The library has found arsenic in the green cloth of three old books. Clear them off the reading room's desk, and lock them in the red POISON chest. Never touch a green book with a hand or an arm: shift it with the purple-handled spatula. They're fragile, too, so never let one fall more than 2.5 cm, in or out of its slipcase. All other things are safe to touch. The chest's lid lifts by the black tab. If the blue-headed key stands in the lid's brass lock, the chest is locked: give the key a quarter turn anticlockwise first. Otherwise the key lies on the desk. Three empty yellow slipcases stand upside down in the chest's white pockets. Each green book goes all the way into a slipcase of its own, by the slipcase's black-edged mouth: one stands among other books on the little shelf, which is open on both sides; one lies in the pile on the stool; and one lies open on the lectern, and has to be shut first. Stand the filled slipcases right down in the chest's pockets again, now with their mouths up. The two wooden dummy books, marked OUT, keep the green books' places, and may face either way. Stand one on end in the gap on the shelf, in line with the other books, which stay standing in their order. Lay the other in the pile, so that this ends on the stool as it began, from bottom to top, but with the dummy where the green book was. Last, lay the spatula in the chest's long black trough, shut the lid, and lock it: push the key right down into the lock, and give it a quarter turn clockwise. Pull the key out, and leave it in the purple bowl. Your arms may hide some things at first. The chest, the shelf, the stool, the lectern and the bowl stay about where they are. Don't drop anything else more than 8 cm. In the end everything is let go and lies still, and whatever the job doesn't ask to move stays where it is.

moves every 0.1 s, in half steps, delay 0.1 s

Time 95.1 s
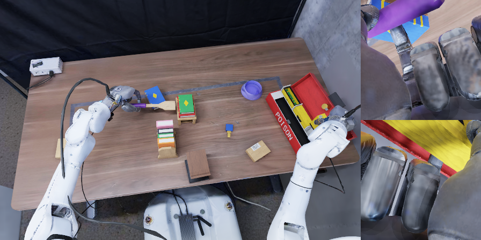C564 R639714354507599516405511470028e580704247 L456731381522598502486502599014e417673255

R449488563511498518490
R455490564511498520490
R471492542508498513490
R471492540506498513490
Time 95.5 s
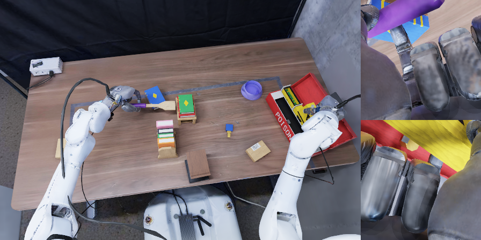C564 R629711366495597524405503469028e575702256 L456731381522598502486502599014e417673255

R462496548507498519490
R451496561510498524490
R471496540506500515490
R470496538505498517490e506490527
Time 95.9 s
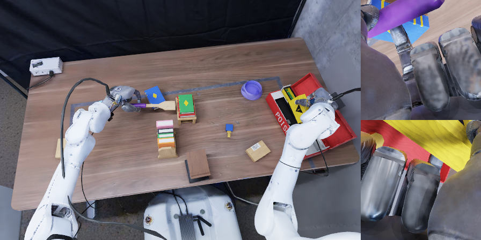C564 R622711375483594528406493467028e572699262 L456731381522598502486502599014e417673255

R460500544507496521490e507490532
R453500553506496523490
R449500552506496525490
R445502552506496527490
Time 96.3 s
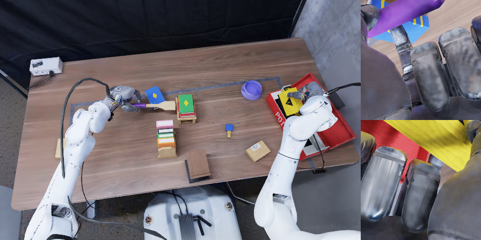C564 R614711383469590531408481465028e572697267 L456731381522598502486502599014e417673255

R450504545504496525490e507486530
R449506540502494527490e516488529
R447510540500492526490
R450508534500494522490
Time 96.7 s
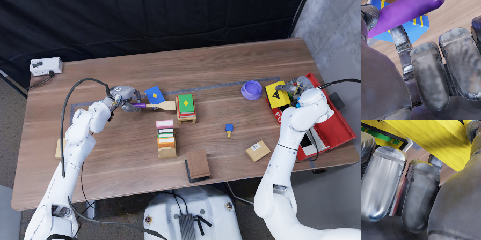C564 R601713393449580531416463460028e572694274 L456731381522598502486502599014e417673255

R450510530498494524490
R441514529497492530490e512486524
R452512522498494524490e519492517
R455516517494494521490
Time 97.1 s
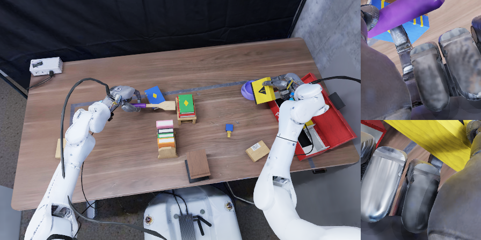C564 R591716398434570528426448457028e572691279 L456731381522598502486502599014e417673255

R440520519491492529490
R453514515494494523490
R454516511492496523490e514490516
R442520509487494528490e519488521
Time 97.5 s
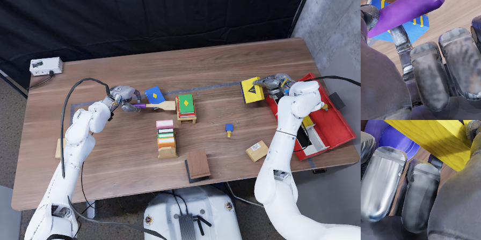C564 R580719401422558522439434457028e573689283 L456731381522598502486502599014e417673255

R459518503491494519490
R455516503491496521490
R443522499485496530490
R456516499488496522490e516488515
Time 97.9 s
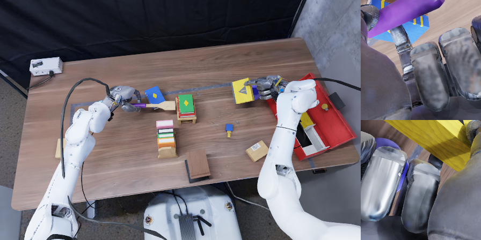C564 R572723401414548515450423460028e575687286 L456731381522598502486502599014e417673255

R460514497487496520490e522490516
R453522492482496523490
R432528485477496531490
R436522485475498530490
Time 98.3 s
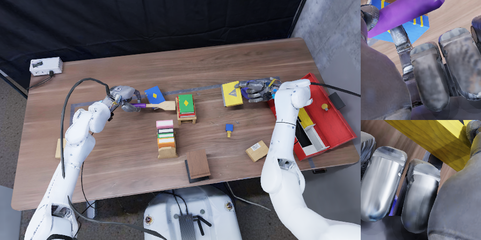C564 R562727400406533508466411469028e577684289 L456731381522598502486502599014e417673255

R440520482475500530490e512478524
R440516482475500530490e517480521
R449522477473500526490
R451516480476502522490
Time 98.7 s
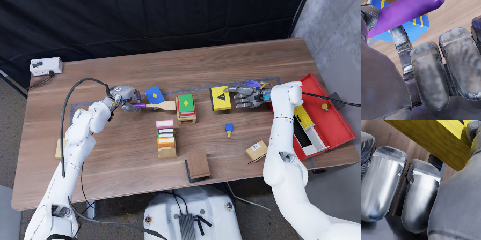C564 R549732395401511504488401488028e578679294 L456731381522598502486502599014e417673255

R465508488483502515490
R469502493490500511490
R470500495495500507490
R470500495495500505490
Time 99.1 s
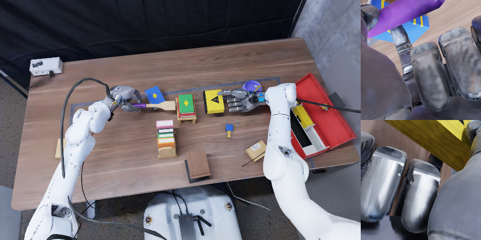C564 R542733393400504504496400496028e578677296 L456731381522598502486502599014e417673255

R474500496
R480498499497502504490e505504497
R482500497e507504497
R489508492498500500490
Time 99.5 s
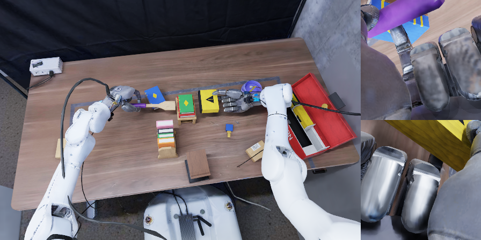C564 R538732393400501505499400498028e577677296 L456731381522598502486502599014e417673255

R487506494498498502490
R485502495497498504490
R490500498
R496498501
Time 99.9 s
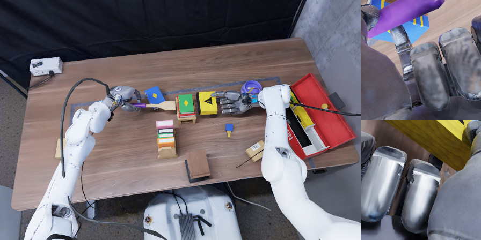C564 R536734392400500504500400500028e577677296 L456731381522598502486502599014e417673255

R496498501
R496498501
R498496500
R498496500
hold
